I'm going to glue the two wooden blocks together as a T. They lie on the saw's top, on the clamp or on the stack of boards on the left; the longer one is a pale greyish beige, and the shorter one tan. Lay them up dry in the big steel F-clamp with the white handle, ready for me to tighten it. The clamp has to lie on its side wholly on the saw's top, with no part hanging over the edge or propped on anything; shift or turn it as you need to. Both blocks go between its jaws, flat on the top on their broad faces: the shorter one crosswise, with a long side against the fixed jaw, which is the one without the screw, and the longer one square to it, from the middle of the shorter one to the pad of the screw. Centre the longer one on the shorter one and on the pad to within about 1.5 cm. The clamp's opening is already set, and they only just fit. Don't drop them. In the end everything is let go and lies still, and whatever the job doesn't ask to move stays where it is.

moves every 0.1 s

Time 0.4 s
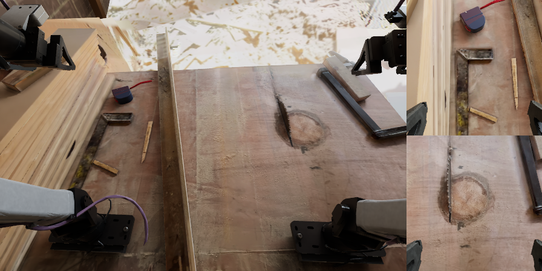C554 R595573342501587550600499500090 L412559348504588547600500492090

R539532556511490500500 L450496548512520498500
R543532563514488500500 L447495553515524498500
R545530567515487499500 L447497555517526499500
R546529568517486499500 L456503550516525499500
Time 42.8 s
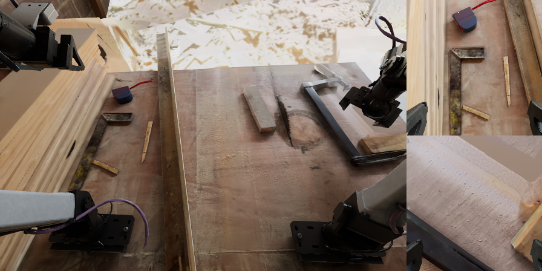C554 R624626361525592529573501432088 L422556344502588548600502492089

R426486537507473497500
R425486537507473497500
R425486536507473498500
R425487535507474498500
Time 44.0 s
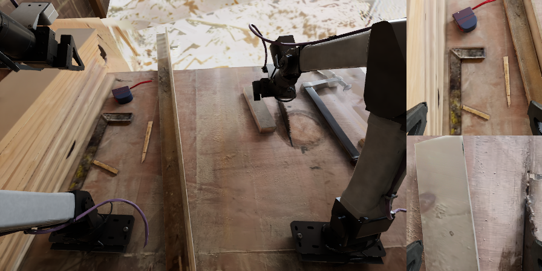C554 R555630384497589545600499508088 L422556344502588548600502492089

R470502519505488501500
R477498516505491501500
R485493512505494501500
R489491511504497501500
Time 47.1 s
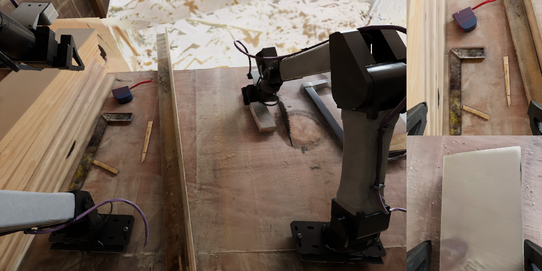C554 R546641392491588547598500518073 L422556344502588548600502492089

R503500502
R502500501
R502500501
R502500501501500500460
R502500501500500500460
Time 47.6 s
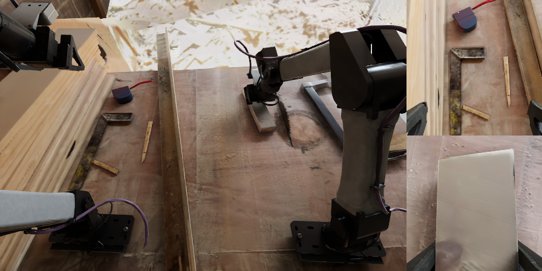C554 R546641393491587548598500518055 L422556344502588548600502492089

R501501500500500500460
R501500500500500500460
R501501500500500500460
R501501500500500500460
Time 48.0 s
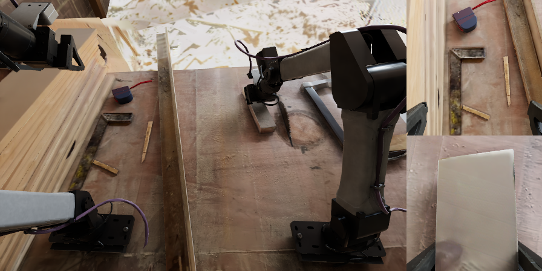C554 R546641393490587548598501518054 L422556344502588548600502492089

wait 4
R501494499
R501488499
R501471499
R501455499501501499490
R507434498503501500490
R513414500507501501490
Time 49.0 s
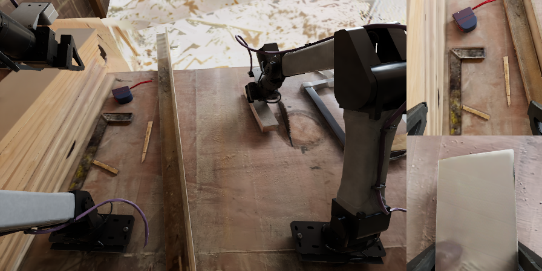C554 R548637391491589544598500518054 L422556344502588548600502492089

R531412500511502502490
R547420500512502502490
R563446494511501501490
R571470488508499501490
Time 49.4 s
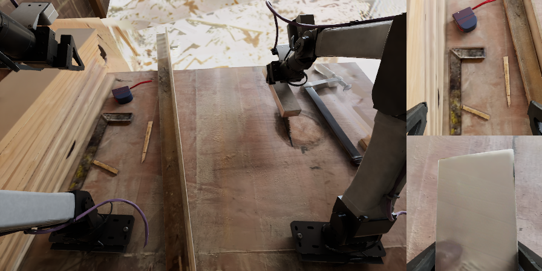C554 R565617393493584554599500513054 L422556344502588548600502492089

R572486485506498501490
R569484490508496501490
R566476495512495501490
R564469498515494500490
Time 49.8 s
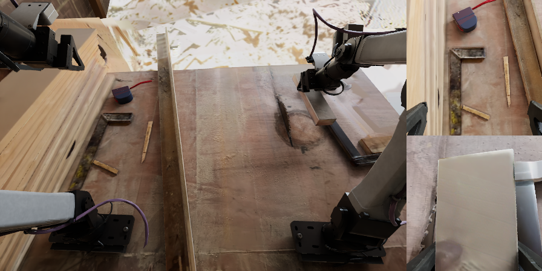C554 R593621387494585553600501509054 L422556344502588548600502492089

R564471498516494500490
R563475498515493500490
R555485499513493500490
R547495501512493500490
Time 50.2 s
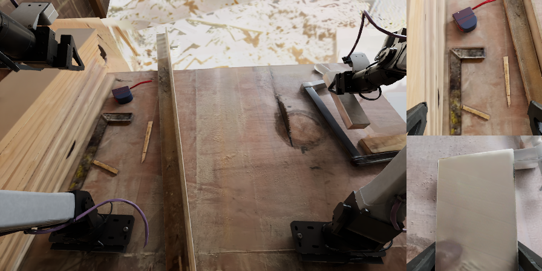C554 R618620384495580560600501507054 L422556344502588548600502492089

R533502506510493500490
R523502509510493500490
R512494512510493499490
R507486514510494499490
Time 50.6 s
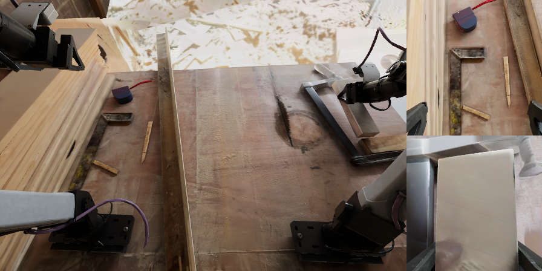C554 R627627382493578562600502509054 L422556344502588548600502492089

R501481514509495499490
R500480513508496499490
R498481512507497500490
R498482511506497500490
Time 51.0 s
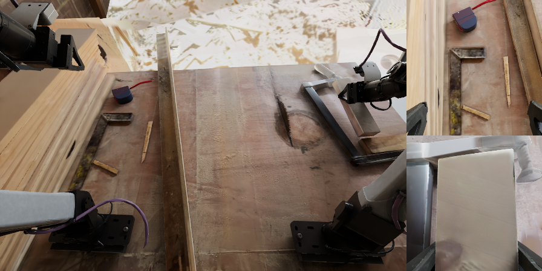C554 R628627383492577563599501511054 L422556344502588548600502492089

R498482510506498500490
R498483510506498500490
R498485508505498500490
R498487506504499500490
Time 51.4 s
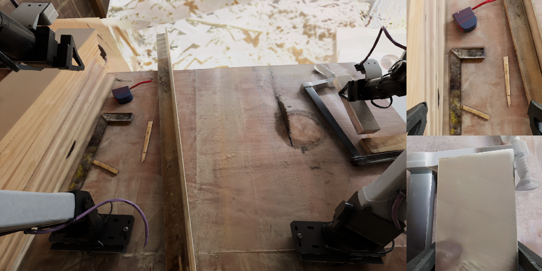C554 R627624385491575566599501513054 L422556344502588548600502492089

R498490504
R499493502
R500494501
R500494500
R500495500
R500495500
R500495500
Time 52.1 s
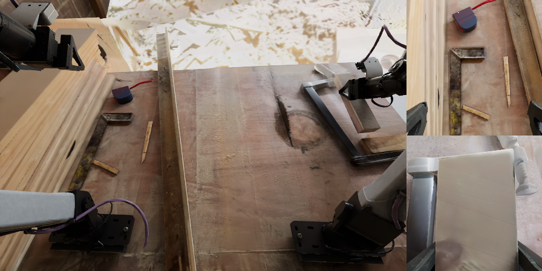C554 R627623385491574567599500513054 L422556344502588548600502492090

R500496500
R500498499
hold
R500502499
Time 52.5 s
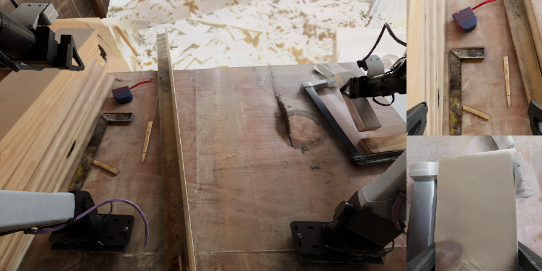C554 R628622386492573568599500513054 L422556344502588548600502492090

R500503499
R500503499
R500503499
R500502499
R500503499
R500503499
R500502499
R507504499
R514505500
R524507502
R535510503
R537516503498498501490
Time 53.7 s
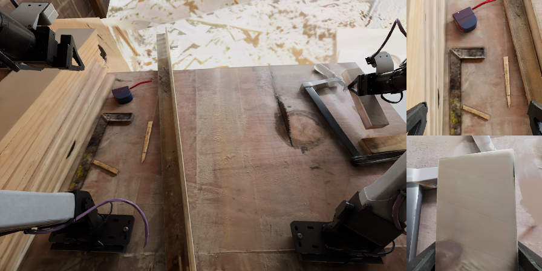C554 R636620387495571570599497510054 L422556344502588548600502492090

R533523500496497502490
R520525498495496503490
R510526498496496503490
R502526498497496503490
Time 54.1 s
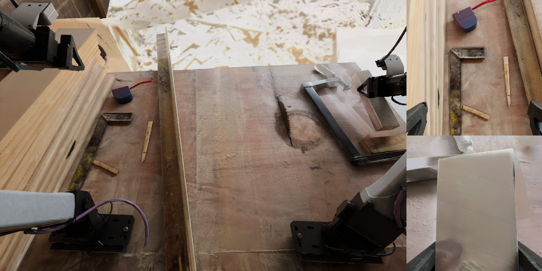C554 R645623387495573568599497510054 L422556344502588548600502492090

R500526498497496503490
R500525498498497503490
R501524497498497502490
R501520496499498502490
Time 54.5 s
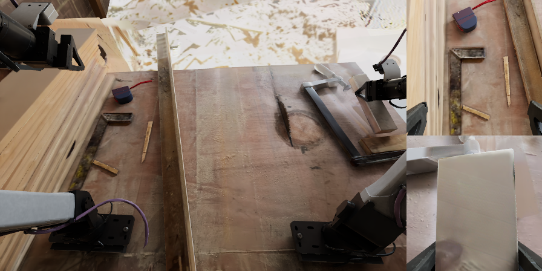C554 R645626387493574567599498511054 L422556344502588548600502492090

R501519494499498502490
R499521492497498502490
R498523491496498502490
R496525494494498502490
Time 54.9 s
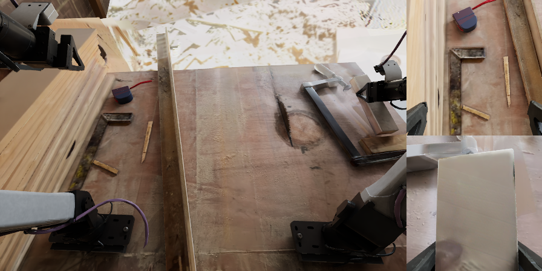C554 R646627386494573568599498512054 L422556344502588548600502492090

R495527496491498502490
R495530496489498502490
R498532496488499501490
R497530497488499500490
